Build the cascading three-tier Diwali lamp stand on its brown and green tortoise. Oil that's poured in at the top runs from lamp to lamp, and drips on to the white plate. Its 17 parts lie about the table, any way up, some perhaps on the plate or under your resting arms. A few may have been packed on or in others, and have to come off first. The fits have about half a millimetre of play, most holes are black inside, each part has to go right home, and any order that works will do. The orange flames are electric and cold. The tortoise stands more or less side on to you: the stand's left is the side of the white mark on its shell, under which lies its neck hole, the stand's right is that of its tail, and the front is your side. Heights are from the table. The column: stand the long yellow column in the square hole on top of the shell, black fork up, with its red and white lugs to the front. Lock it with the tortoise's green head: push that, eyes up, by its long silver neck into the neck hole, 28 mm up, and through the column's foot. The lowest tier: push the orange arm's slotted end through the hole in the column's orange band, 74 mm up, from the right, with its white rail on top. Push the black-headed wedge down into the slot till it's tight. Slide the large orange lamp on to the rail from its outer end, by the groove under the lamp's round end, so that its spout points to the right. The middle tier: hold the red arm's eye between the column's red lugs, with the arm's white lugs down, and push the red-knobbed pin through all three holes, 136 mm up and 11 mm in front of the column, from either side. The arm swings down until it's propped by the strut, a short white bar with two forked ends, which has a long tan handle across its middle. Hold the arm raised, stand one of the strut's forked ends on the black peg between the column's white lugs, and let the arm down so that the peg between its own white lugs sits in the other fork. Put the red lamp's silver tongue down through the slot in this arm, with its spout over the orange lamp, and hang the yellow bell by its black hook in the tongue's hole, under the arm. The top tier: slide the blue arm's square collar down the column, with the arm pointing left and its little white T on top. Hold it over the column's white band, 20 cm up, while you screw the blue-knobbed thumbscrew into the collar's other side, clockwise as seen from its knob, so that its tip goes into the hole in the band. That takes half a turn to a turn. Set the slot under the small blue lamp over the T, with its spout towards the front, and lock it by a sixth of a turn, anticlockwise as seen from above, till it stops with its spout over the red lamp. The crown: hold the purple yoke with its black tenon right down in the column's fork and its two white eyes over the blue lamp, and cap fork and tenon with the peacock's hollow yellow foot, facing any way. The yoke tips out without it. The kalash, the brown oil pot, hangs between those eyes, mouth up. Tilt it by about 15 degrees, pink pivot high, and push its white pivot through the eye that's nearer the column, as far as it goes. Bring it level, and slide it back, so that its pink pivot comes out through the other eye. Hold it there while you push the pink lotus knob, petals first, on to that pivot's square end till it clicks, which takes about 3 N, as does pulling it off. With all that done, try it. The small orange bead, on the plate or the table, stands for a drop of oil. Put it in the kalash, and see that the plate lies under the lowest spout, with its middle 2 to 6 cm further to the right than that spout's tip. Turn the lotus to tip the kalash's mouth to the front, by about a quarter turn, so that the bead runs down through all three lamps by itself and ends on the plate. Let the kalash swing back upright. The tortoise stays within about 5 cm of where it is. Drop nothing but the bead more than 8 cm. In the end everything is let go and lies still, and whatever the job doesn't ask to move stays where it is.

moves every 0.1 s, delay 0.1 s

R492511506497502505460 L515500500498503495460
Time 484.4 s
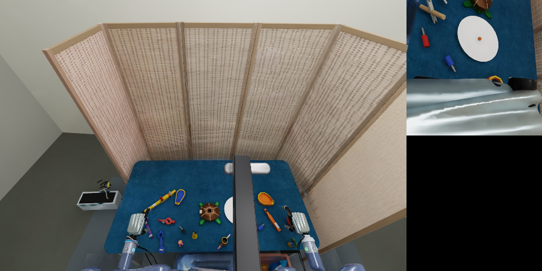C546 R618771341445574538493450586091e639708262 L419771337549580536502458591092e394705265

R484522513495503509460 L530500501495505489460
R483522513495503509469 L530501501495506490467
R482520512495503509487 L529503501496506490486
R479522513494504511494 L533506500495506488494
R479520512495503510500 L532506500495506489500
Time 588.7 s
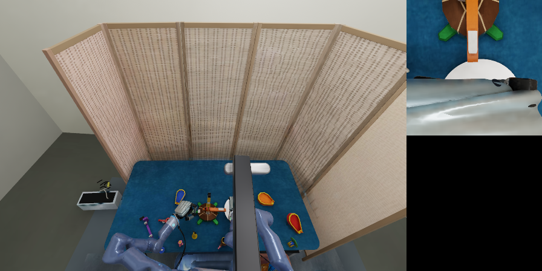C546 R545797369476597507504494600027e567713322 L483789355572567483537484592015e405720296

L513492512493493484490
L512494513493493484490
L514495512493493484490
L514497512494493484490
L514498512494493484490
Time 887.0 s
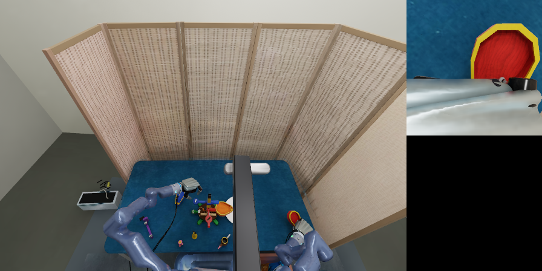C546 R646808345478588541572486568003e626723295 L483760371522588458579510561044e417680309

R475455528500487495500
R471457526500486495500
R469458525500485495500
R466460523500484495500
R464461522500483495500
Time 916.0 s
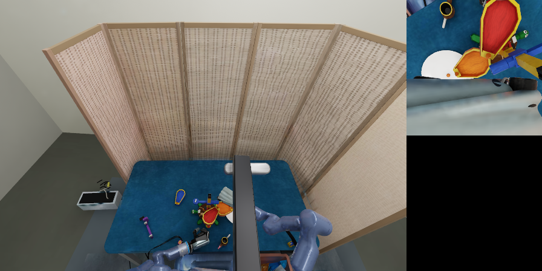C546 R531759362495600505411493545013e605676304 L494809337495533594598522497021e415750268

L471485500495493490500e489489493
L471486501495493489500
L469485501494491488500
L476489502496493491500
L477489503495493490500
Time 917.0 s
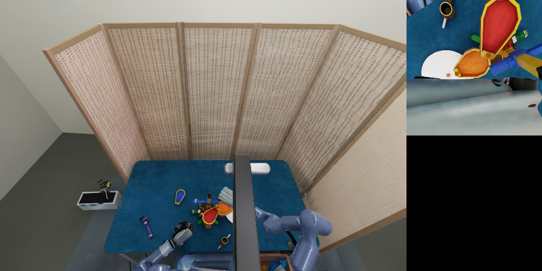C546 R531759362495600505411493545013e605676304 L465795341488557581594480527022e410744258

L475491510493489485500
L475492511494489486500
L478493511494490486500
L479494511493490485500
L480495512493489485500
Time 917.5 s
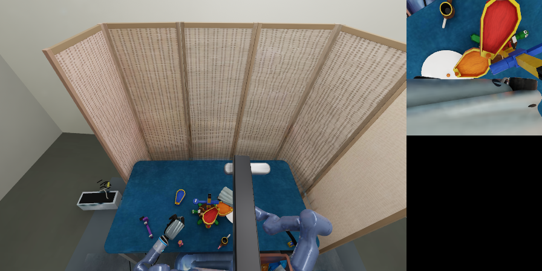C546 R531759362495600505411493545013e605676304 L453791346491569571580462547022e411744255

L481496513493489485500
L483497514493489485500e500500499
L484497514493489485500
L487498514493490485500
L486499515493490485500
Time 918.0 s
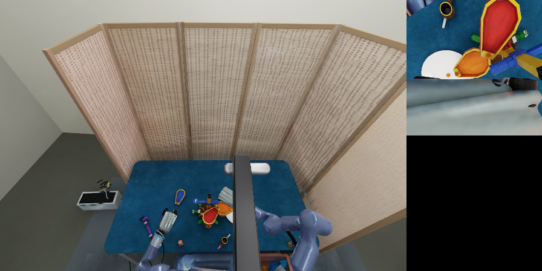C546 R531759362495600505411493545013e605676304 L444790353498579561557451566022e411745254

L486500515493489485500
L487500515493489485500
L489501516493489484500
L490502517493489484500
L491503517492490484500
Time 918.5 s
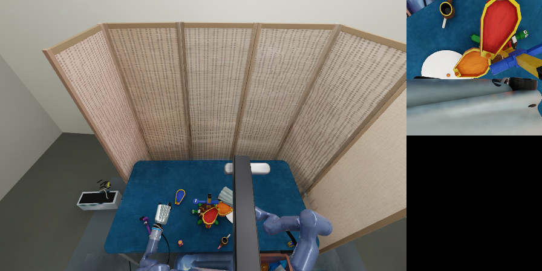C546 R531759362495600505411493545013e605676304 L438790361509585552530448580022e414747253

L492503517492490485500
L493504518493489485500
L495504519493489484500
L496506519493490484500e511511509
L498506520493490483500e512511512
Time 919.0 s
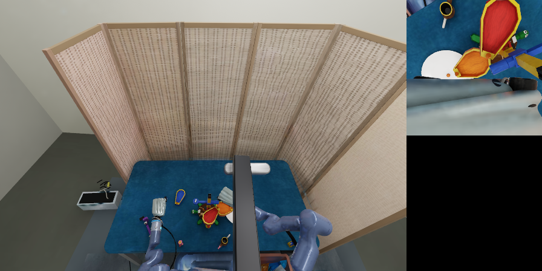C546 R531759362495600505411493545013e605676304 L434792369521587544504454589022e419752254

L501507522493490483500
L503506523494490483500
L506508524494490482500
L507511524494490482500e505504531
L509513525494490482500e496497539
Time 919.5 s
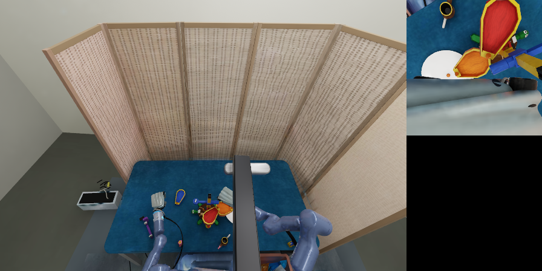C546 R531759362495600505411493545014e605676304 L433797381538584539474470592022e428759263

L507513526493490485500
L510515528493489484500
L514517529493489484500
L511511518496494490500e499491532
L510509516497495492500e496487530
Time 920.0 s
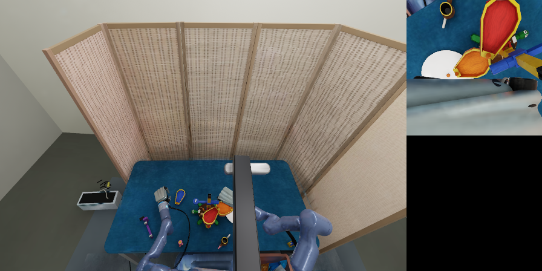C546 R531759362495600505411493545014e605676304 L437804394553576537453490587022e431759282

L505512517495495494500
L509511518496495492500
L508507512498496494500
L507507509498497496500e502491519
L507507508498498497500e501489519
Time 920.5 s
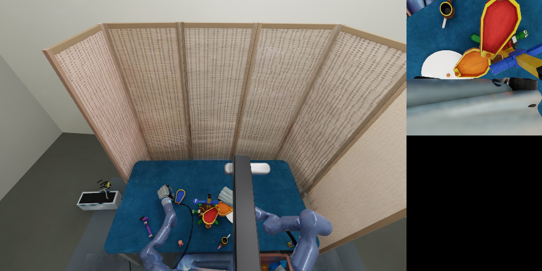C546 R531759362495600505411493545014e605676304 L441810401559571538445501583022e433755293

L504505507499499499500
L504505506
L504505505499499499500
L505503505499499498500e501492512
L505503504e500491512
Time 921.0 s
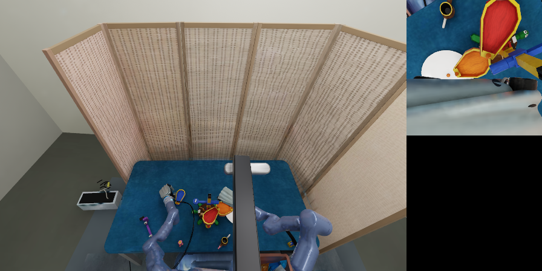C546 R531759362495600505411493545014e605676304 L442812404560571538443504582022e435752299

L502503504499500500500
L501503503
L501501502
hold
hold
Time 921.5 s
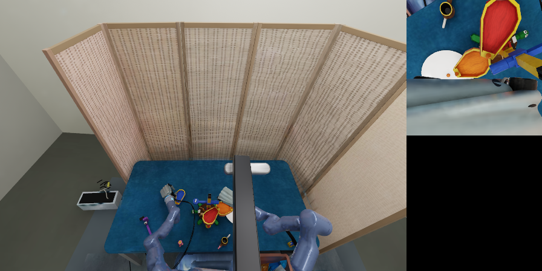C546 R531759362495600505411493545014e605676304 L444814406561570538443506582022e436750303

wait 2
L505504504500499499507
L509509506500499500507
L513512506500501500505
L513512506
L509510505
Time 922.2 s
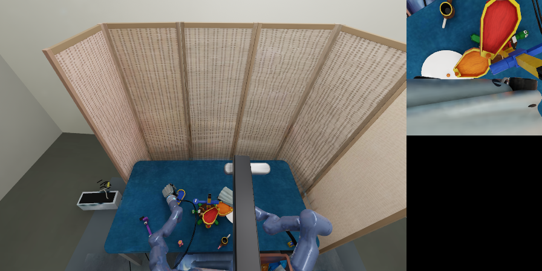C546 R531759362495600505411493545014e605676304 L447817408561569539442506581026e442749306

L508508504e515494511
L504506503500500501484e512494510
L501505503499501502484
L500504503500500501487
L501505502500500500495
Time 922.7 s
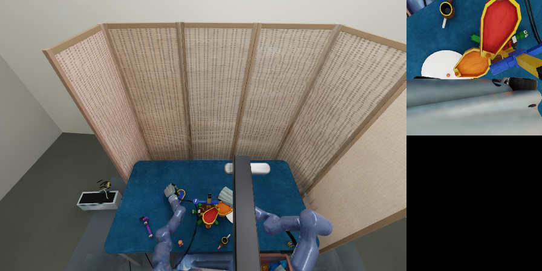C546 R531759362495600505411493545014e605676304 L449821410561569539442506581012e449748310

L502503501
hold
L500500500500500500496
hold
hold
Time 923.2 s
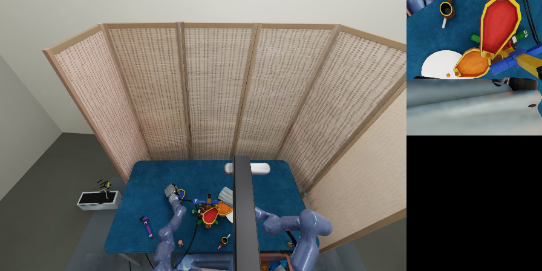C546 R531759362495600505411493545014e605676304 L450821411561569538442506581005e451747311

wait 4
L500495500
L500490500
L498481501
L496476501
L496483501
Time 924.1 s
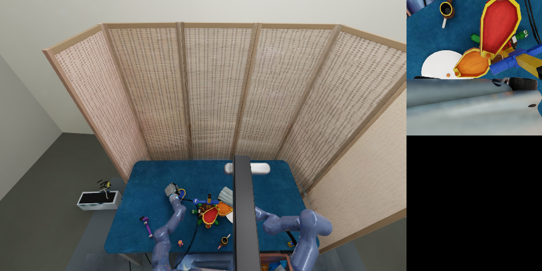C546 R531759362495600505411493545014e605676304 L451817410561570537443506582005e446747310

L496494501e492495502
L498500500e497496503
L499498501
L500497502
L500498501
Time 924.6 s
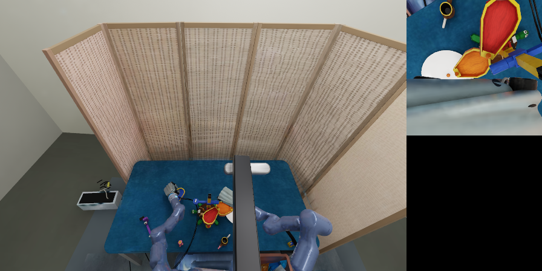C546 R531759362495600505411493545014e605676304 L450815410561569538442506581004e442746310

hold
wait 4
R506509500500503503500 L500485500
R513517500500507506500 L500470500
R515520499500508506500 L497467501
R514519501500508507500 L494483501
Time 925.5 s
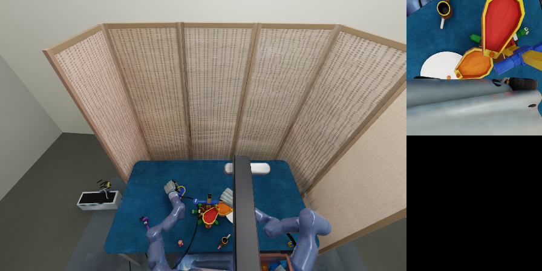C546 R534763362491599506414489550014e607681306 L451807410561570538443506582004e438744310

R514519501500508508500 L497496500
R514519501501508506500 L498501499
R507510500501504504500
R505507500500503503500 Le501506495
R507508501501504503500 Le501506495
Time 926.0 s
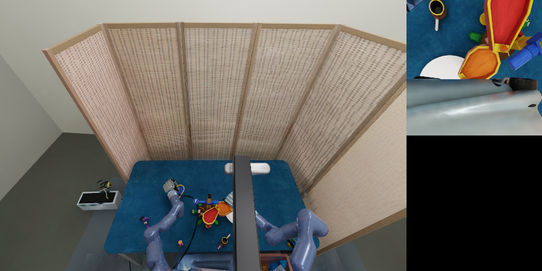C546 R540771362482598508421481559014e612693309 L450804411561570538442506581004e436743310

R507510501500504503500
R506508501500503503500
R505505501501502502500
R504505500500502502500
R504505500500503502500
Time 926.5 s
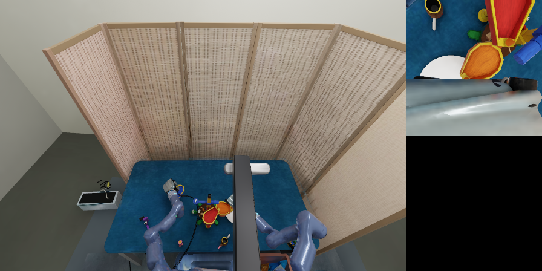C546 R542774362478597509425477562014e614699309 L450804410561569538442506581004e436744309

R504506500500503502500
R504505500
R502502501
hold
hold
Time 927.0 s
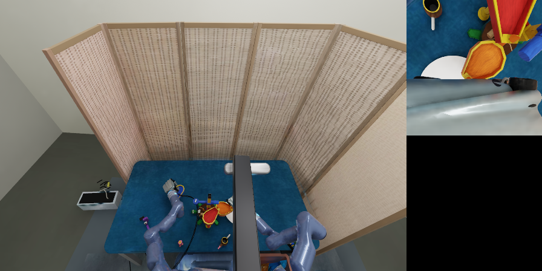C546 R544776362476597510427476564014e615702309 L449804410561569538442506581004e436744309

hold
L501498501500501500499e499499500
L504494504501503502499e499499501
L509488509503506504499e499498502
L514480513506510506500e499496503
L521473517507513508500e499495504
L525469518508515510500e499494505
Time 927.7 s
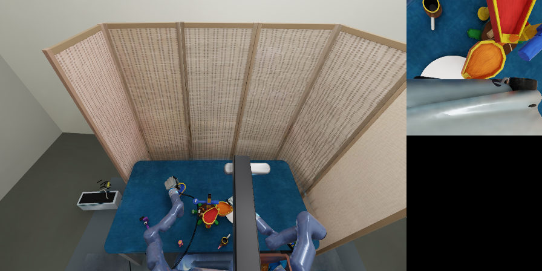C546 R544776363476597510428476565014e614702309 L453799414560572535451499587004e436743310

L532464518510518511500e499493506
L536461517511520514500e498492506
L541459515511522517500e499491507
L545457512512524519500e499490507
L549456508514525521500e499489507
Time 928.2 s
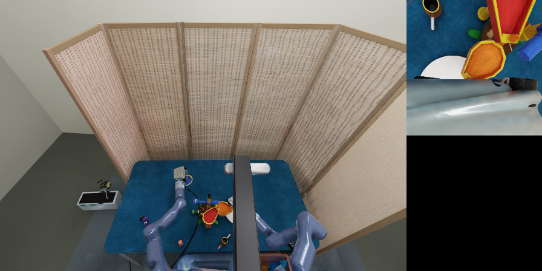C546 R544776363476597510428476565014e614702309 L470781422552580529486475596004e435740312

L550458503515526524500e499489508
L552462497515526527500e499488508
L551466492515526529500e500487508
L550470489516526530500e500486509
L546475486517525532500e500485509
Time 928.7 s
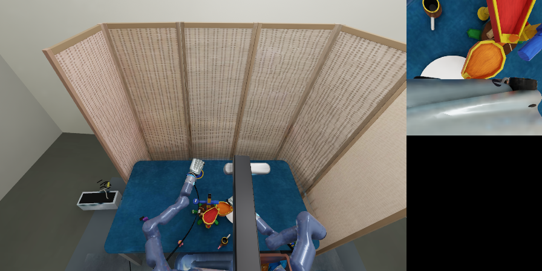C546 R544776363476597510428476565014e614702309 L495763421525591533544459580004e434734316

L541481484518523535500e500485508
L536486483518522537500e501485508
L529489484519521537500e501484508
L521491487520519538500e500484507
L513492491522517540500e501484507
